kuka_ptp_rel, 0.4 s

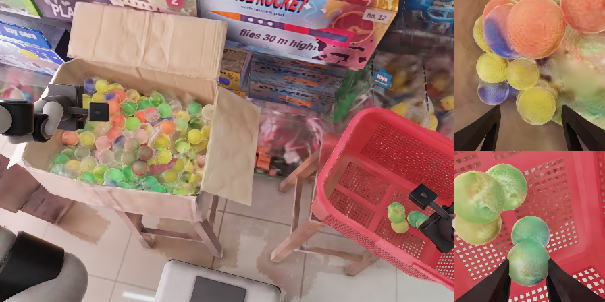R joints -34 75 -58 -82 21 16 -32, 387 -475 741, 24 4 -97, 78 -60 17, 32. L joints 31 139 11 -119 39 4 2, 459 424 840, 61 5 -79, -79 -10 -61, 57. Camera 115 -45 1558, 39 11 -91, 24 -97 -1

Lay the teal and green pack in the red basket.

R: PTP_REL {A1 0.65, A2 -0.80, A3 0.40, A4 0.94, A5 -0.40, A6 -0.33, A7 0.22}
R: GRIP(0.0)
L: PTP_REL {A1 4.88, A2 -2.51, A3 6.19, A4 3.36, A5 -1.03, A6 1.99, A7 -2.26}
L: GRIP(55.1)
